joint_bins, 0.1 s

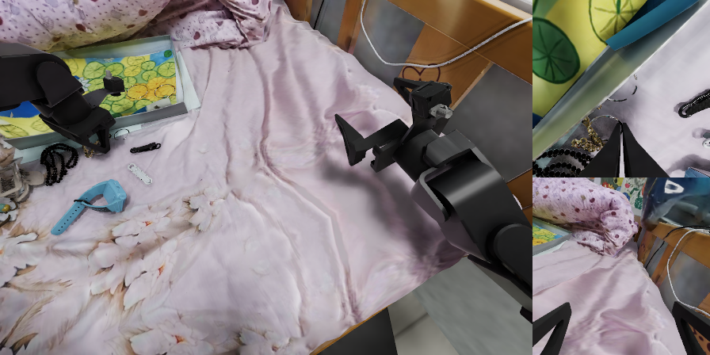R joints -6 39 36 -131 -9 -18 29, 492 -131 140, 91 42 -5, 41 -85 33, 99. L joints 85 -62 -111 97 90 9 -68, 504 359 8, -7 1 -100, -44 -90 3, 2. Torso joints 220. Base. Camera 218 27 401, 48 0 -87, 0 -100 0

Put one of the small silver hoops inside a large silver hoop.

128 128 128 128 128 128 128 253 128 128 128 129 128 129 127 0 128 128 128 128
